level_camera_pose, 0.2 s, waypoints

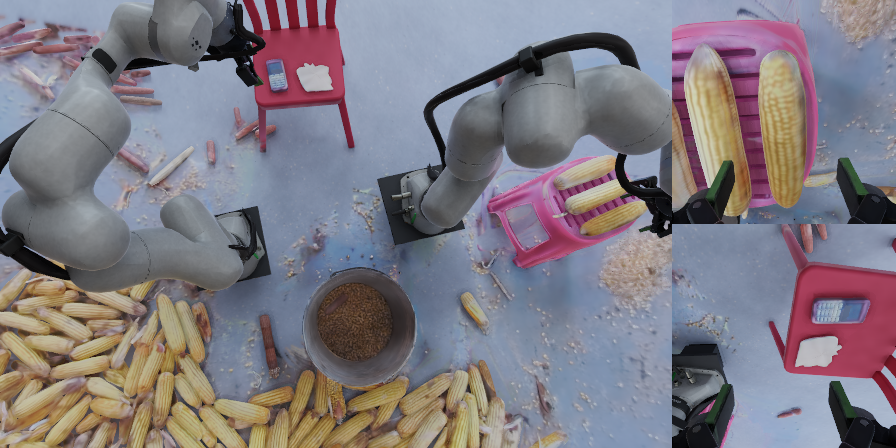R -204 879 590, 25 97 6, -23 0 97, 84. L 791 995 239, -1 100 0, 36 0 -93, 91. Camera 1388, 0 98 21, 100 0 0
R449720397525597506477500597084 L698749310499600500536500407091

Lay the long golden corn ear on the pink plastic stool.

R449720398525597505477501597084 L697740310500600499537499407091
